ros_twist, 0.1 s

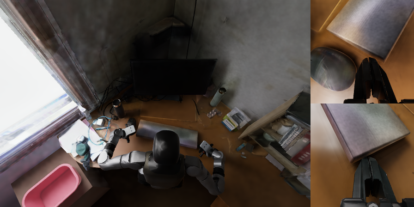R 166 -241 27, 49 56 -66, 81 -58 10, 0. L 219 207 35, 37 -58 -73, -89 -44 -10, 0. Camera -135 50 1164, 47 3 -88, 9 -100 2

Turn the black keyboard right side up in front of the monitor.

right_twist: {linear: {x: 0.053, y: -0.012, z: 0.001}, angular: {x: 0.04, y: -0.01, z: 0.18}}
right_gripper: {position: 0.000}
left_twist: {linear: {x: -0.019, y: -0.006, z: 0.008}, angular: {x: -0.02, y: -0.06, z: -0.05}}
left_gripper: {position: 0.000}
